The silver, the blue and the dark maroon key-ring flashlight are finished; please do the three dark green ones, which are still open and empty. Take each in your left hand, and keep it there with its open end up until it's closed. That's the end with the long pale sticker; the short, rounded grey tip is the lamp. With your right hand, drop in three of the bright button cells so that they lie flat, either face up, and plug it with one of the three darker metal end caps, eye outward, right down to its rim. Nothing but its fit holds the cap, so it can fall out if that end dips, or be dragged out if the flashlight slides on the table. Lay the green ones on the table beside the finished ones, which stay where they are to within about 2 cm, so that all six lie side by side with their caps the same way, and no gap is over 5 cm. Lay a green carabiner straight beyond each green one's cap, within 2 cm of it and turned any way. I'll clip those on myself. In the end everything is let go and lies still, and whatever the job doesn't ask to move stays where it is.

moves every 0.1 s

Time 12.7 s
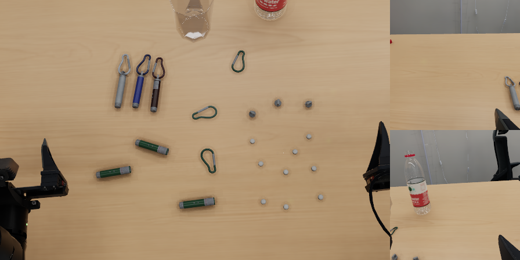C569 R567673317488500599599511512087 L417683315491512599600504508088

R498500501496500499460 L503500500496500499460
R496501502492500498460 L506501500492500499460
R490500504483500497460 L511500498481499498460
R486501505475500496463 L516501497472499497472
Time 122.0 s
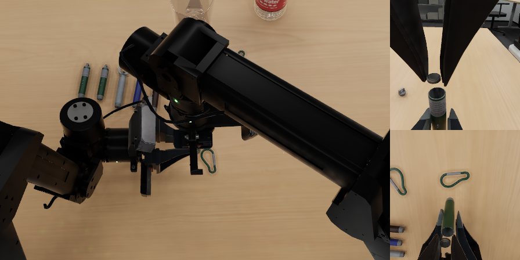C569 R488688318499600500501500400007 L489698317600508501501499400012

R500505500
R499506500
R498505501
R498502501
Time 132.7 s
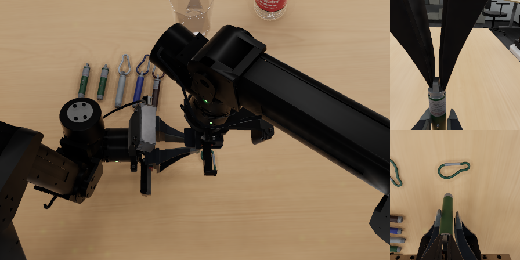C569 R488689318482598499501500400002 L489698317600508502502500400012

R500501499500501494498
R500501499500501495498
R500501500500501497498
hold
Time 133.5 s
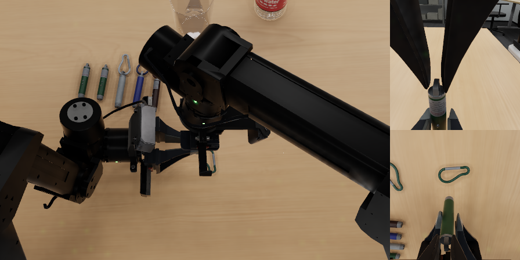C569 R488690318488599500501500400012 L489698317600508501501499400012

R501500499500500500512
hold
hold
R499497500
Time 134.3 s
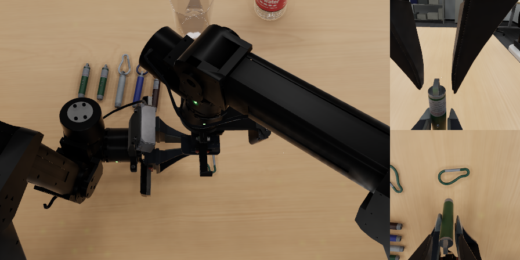C569 R488690318488599500501500400019 L489698317600508501501499400012

R501487500
R503485499
R504485498
R503491498
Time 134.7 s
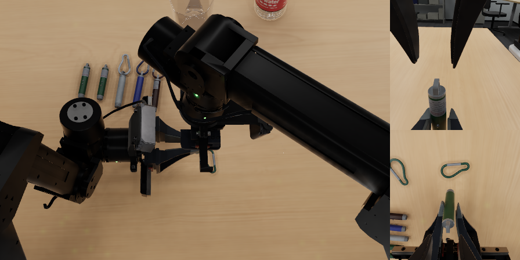C569 R489684318487599500501500400019 L489698317600508501501499400012

R502498499
R502501499
hold
hold
hold
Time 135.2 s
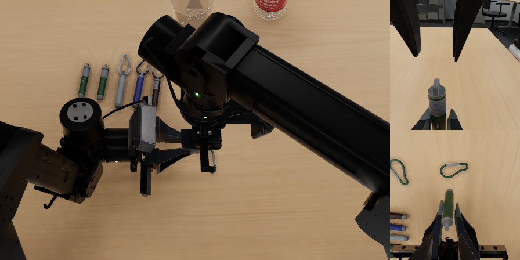C569 R489684318487599500501500400019 L489698317600508501501499400012

hold
R508508500
R516514500500500499500
R533521501501500498500 L499500501499501502490
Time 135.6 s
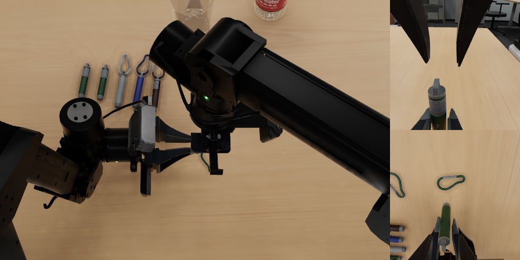C569 R494688317489599498500498400019 L489698317600509501501499400012

R546526501502500498500 L497500502500501503490
R556518502502499497500 L485502510500500512490
R559508504503499497500 L473503516500500520490
R562502503502498497500 L460507521499498530490
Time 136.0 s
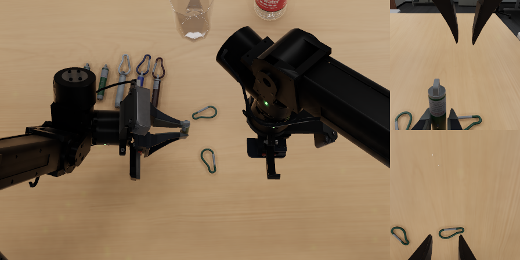C569 R516693317493600499498498400019 L483696325597525504504501400012

R563501501502498497500 L452513521497496538490
R564501500501498496500 L447512522493484540490
R563501500501497495500 L446509523491473540490
R561502499501497495500 L446506529487463538490
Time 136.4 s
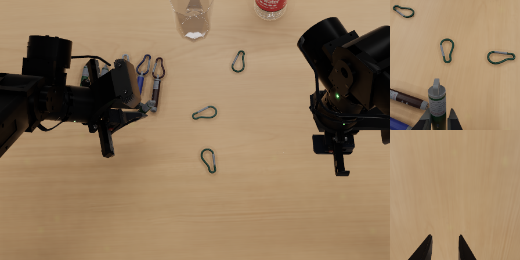C569 R541693318496600500498500400019 L463699335569569520527500404012

R559502497500497495500 L445504532484455536490
R543501498500497496500 L444504530478452533490
R529501499500497497500 L445504528473451530490
R513502499500497499500 L445507524468451525490
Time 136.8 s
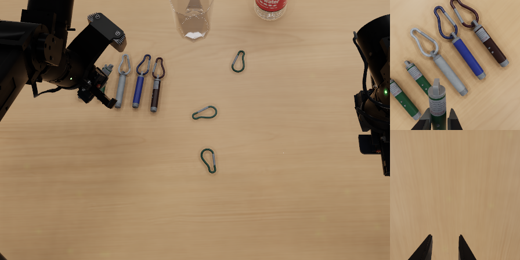C569 R556693318499600500499500400019 L443699349520595523576500435012

R505502499 L444507521466450521490
R501501500 L450516515471456513490
L459524509477463508490
L476523502486477503490
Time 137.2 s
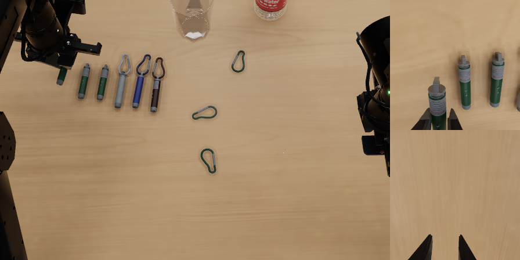C569 R556693318499600500500500400019 L426706358500600496598500482012

L489519498493488501490
L498508496497496500490
L500504497
L500502497
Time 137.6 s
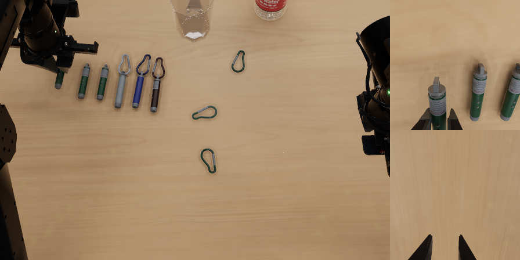C569 R556693318499600500501500400019 L424709358499600493599500488012

L501502497
L500502496
L500501496
L501501497
L500501498
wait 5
L500502500
L500504499
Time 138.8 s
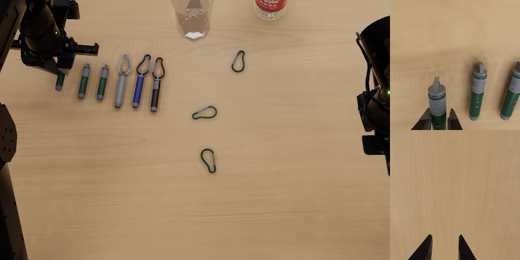C569 R557693318500600500501500400019 L424710357499600491599499488012

L500508500
L500511501
L500512503
L500513502
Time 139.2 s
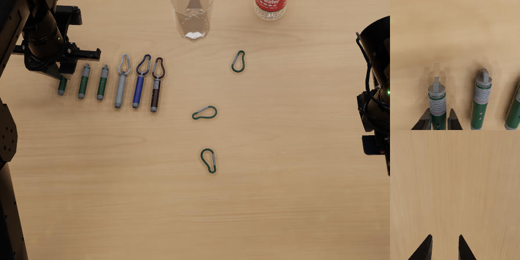C569 R557693318500600500501500400019 L424714356499600491599499488012

L500510502
L500507502
L500503502
L500501502
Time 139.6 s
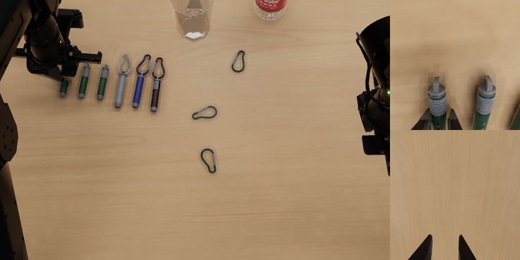C569 R557693318500600500501500400019 L424716356499600491599499488012

L500501502
L500501502
L500501502
L500501501
hold
L500501502
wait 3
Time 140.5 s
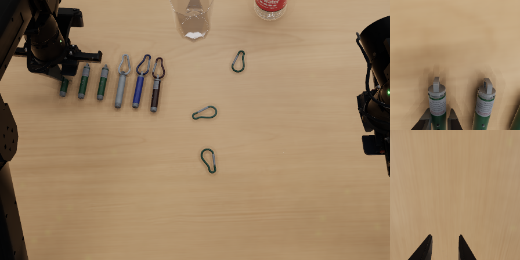C569 R557693318500600500501500400019 L424716357500600492599500488012

hold
L500501499500499500515
L500501499500499500515
L500501499500500500511
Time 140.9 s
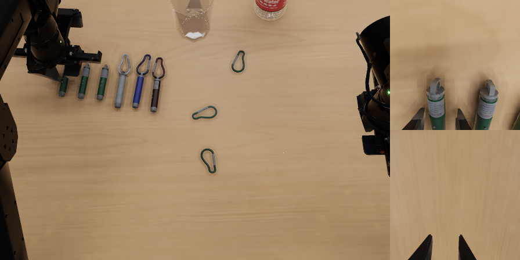C569 R557693318500600500501500400019 L424716357499600492599500489024

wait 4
L500499499
hold
L501488499
L501478499
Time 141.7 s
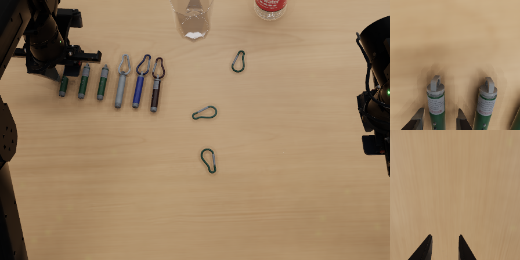C569 R557693318500600500501500400019 L424715356500600491599499489025

L503470500
L506466499502500501500
L522476496506500500500
L537486494510501499500
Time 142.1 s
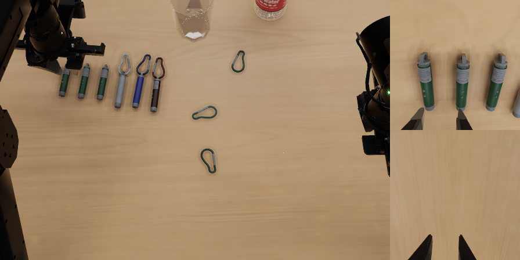C569 R557693318500600500501500400019 L430707355500600494599499487025

L550494492514502498500
L556495492516501498500
L557493493518500497500
L557493494518500497500
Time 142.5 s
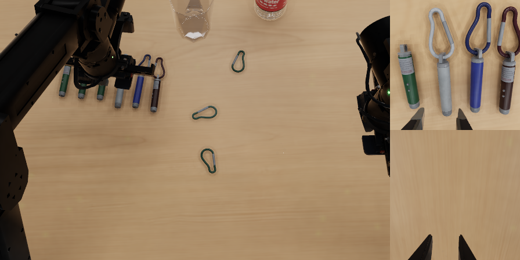C569 R557693318500600500501500400019 L453707349503599510598499482025

L557493498518499497500
L558493502518499497500
L561492506518499496500
L564491510518499496500
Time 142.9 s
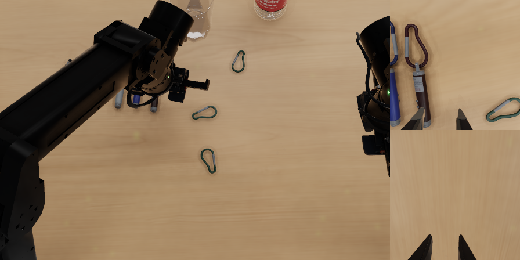C569 R557693318500600500501500400019 L477706348507595529598499479025

L569492522518499496500
L573494531517499496500
L565497536515499496500
L555500536513498497500
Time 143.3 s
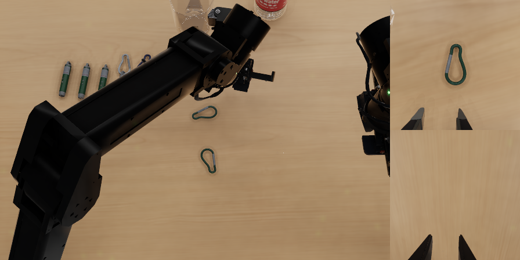C569 R557693318500600500501500400019 L504708357513588545597498476025

L531503526509498499500
L512503516506498500500
L502497509504498500500
L501493509504498499500
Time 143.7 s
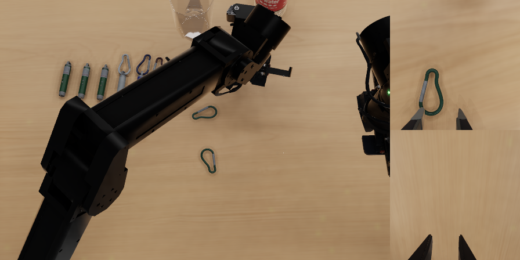C569 R557693318500600500501500400019 L510711361512587548597499476025

L500492508504498499500
L500492508504498499500
L500492507504498499500
L499493506503498500500
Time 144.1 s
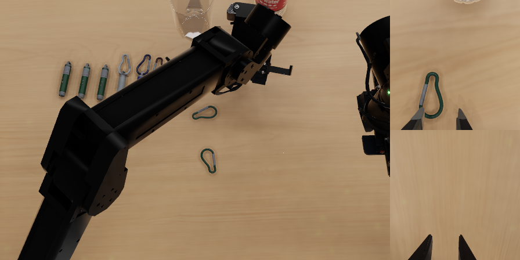C569 R557693318500600500501500400019 L510711362512586550597500477025

L500494505
L500495503
hold
hold
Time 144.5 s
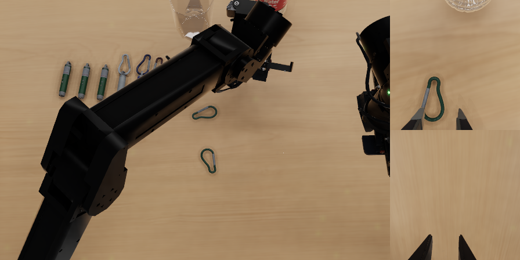C569 R557693318500600500501500400019 L510709363512585551598500478025

hold
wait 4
L500504500500500500486
L500507500500500500486
L500515500500500500492
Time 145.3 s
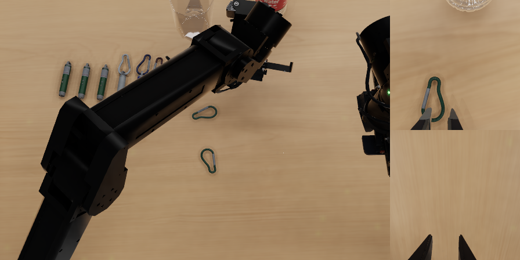C569 R557693318500600500501500400019 L510710363512585551598500478012

L500521500
L500519500
L501512501
L501505501
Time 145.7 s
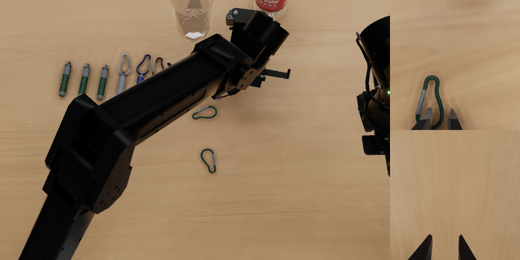C569 R557693318500600500501500400019 L509716363511585551598500478012

L501503501
L500502500
L500502500
L500502500
L500502500
L500502500
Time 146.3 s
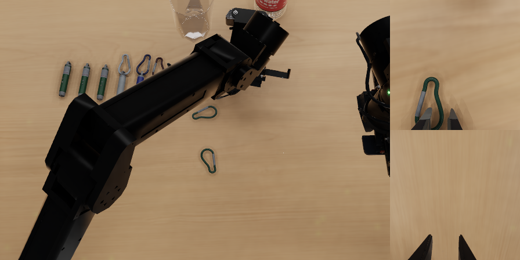C569 R557693318500600500501500400019 L510716363512585551598500478012

L500502499
L500502499
L500502499
L500502499
L500502499
L500501499
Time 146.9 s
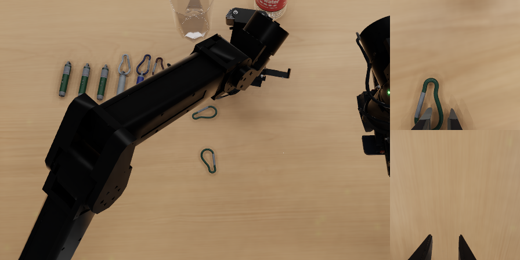C569 R557693318500600500501500400019 L510716363512585552598500478012

L500501499500500500488
L500501499500500500488
hold
L499501499
hold
L499500499
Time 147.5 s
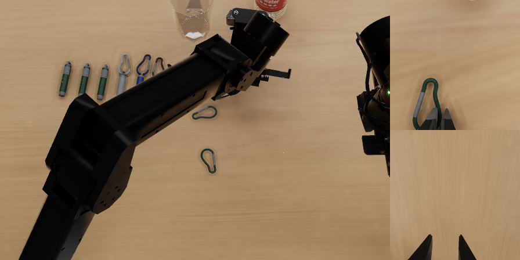C569 R557693318500600500501500400019 L510716363512584552598499478003

hold
L498486498
L496473497
L475474486
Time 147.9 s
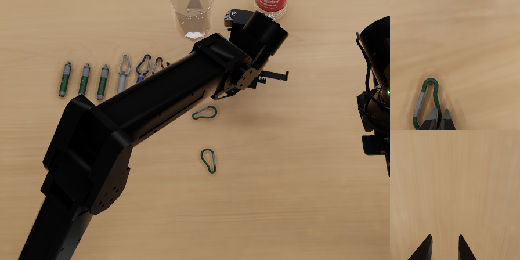C569 R557693318500600500501500400019 L507714360510587549598501478003

L458476479502498498498
L441482487503496497498
L434487498504496497498
L434489514505496497498
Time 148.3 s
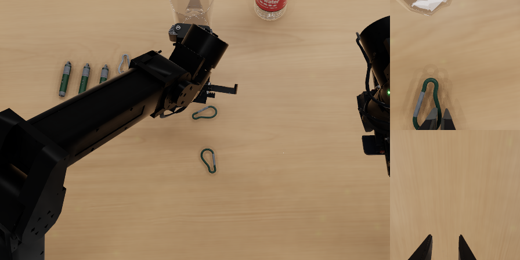C569 R557693318500600500501500400019 L482711353507587548599501484003

L440488524505497497498
L446489533505498497498
L449489538505498498498
L453490538504498499498
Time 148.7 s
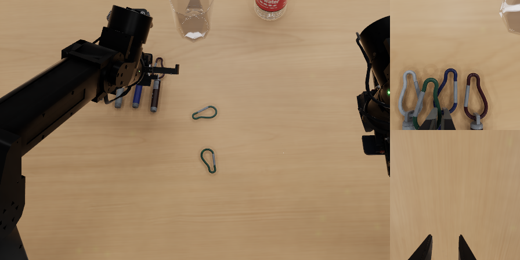C569 R557693318500600500501500400019 L458710362505587550600500490003

L456490536504499499498
L472497525503500499498
L485502517503501499498
L499507511503502499498
